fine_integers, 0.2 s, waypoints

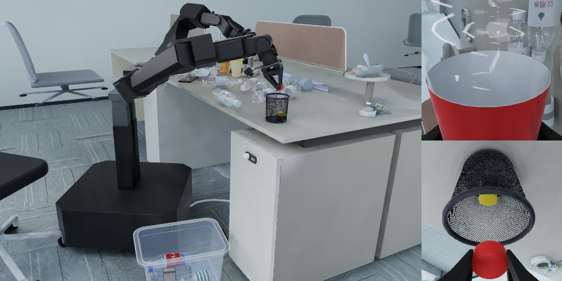R 628 -363 883, 37 -4 -93, 18 98 3, 29. L 539 48 969, 78 -32 -54, -46 31 -84, 58. Camera 528 -1825 1189, -10 93 -34, 99 11 0
62808,-36278,88252,2605,27494,-82,2913,53874,4752,96889,-11967,20158,-10195,5762

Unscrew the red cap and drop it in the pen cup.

63218,-36296,84914,3008,28069,-250,1836,53872,4751,96886,-11967,20159,-10195,4732
